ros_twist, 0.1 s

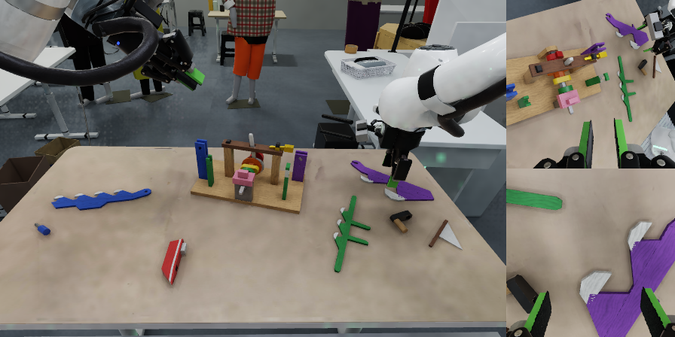R 531 -396 72, 4 -2 -100, 97 -24 4, 87. L 498 112 347, 16 -72 -67, -42 -67 62, 24. Camera -75 5 557, 79 -3 -61, -2 -100 2

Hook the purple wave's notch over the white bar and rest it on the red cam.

right_twist: {linear: {x: 0.110, y: 0.012, z: -0.002}, angular: {x: 0.00, y: -0.01, z: -0.54}}
right_gripper: {position: 0.088}
left_twist: {linear: {x: -0.010, y: -0.044, z: 0.123}, angular: {x: -0.12, y: -0.07, z: -0.03}}
left_gripper: {position: 0.024}
